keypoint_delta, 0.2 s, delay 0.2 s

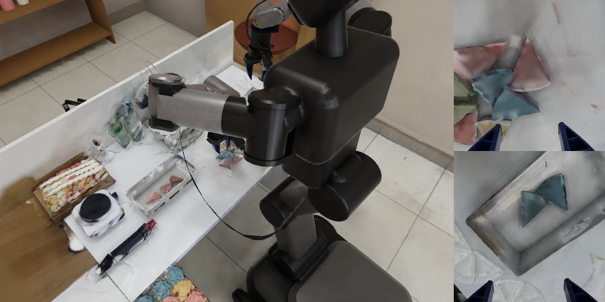R 132 847 1128, 0 100 -1, -95 0 -32, 50. L -17 919 767, -1 100 0, -74 -1 -68, 40. Camera 1011, 0 77 63, 100 0 0

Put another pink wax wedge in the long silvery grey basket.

R500500500495500499504500502 L508520490499501498505500504
